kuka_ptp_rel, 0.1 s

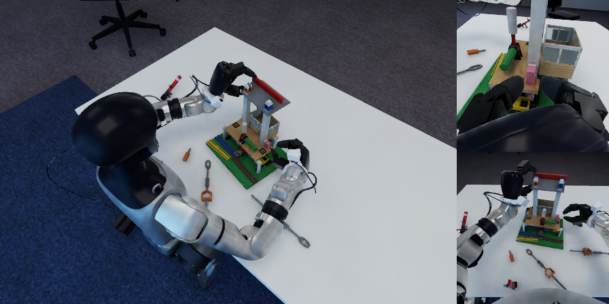R joints -28 -41 14 8 25 25 12, 372 -124 101, 8 96 -26, 100 -6 8, 19, tips -12 70 128, -13 98 125, -49 43 59. L joints -55 29 -46 26 19 -5 57, 423 26 244, 68 -73 -11, 9 -7 99, 37, tips 9 59 127, 10 105 134, 46 40 57. Camera -106 -358 794, 43 39 -81, 67 -74 0

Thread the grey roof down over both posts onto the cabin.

R: GRIP(24.2)
L: PTP_REL {A1 0.22, A2 -0.19, A3 -0.19, A4 0.49, A5 0.21, A6 -0.37, A7 0.51}
L: GRIP(0.0)
